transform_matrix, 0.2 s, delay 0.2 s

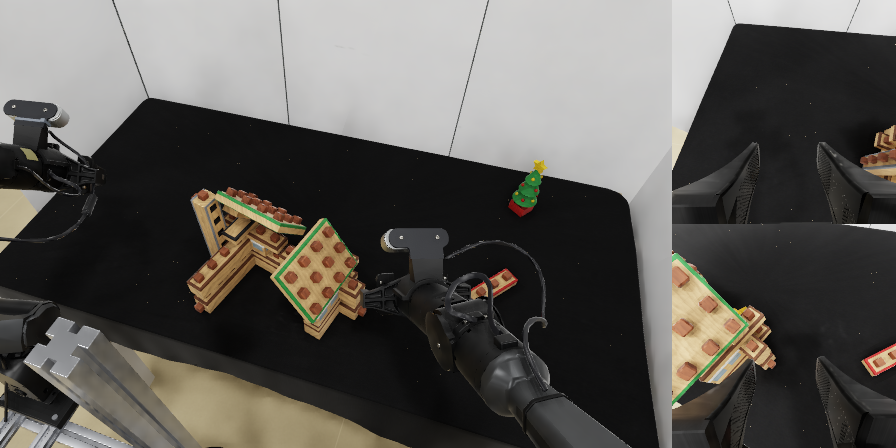R 234 -166 169, 61 38 -69, 44 -89 -10, 51. L 232 353 226, 65 12 -75, 18 -98 0, 49. Camera -133 -193 736, 60 20 -77, 32 -95 0
right matrix: 0.655 0.444 0.612 0.234 0.247 -0.891 0.381 -0.166 0.714 -0.098 -0.693 0.169; gripper: 0.051
left matrix: 0.734 0.181 0.654 0.232 0.135 -0.983 0.121 0.353 0.665 0.000 -0.746 0.226; gripper: 0.049

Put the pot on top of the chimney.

right matrix: 0.630 0.276 0.725 0.262 0.132 -0.959 0.250 -0.216 0.765 -0.062 -0.641 0.146; gripper: 0.052
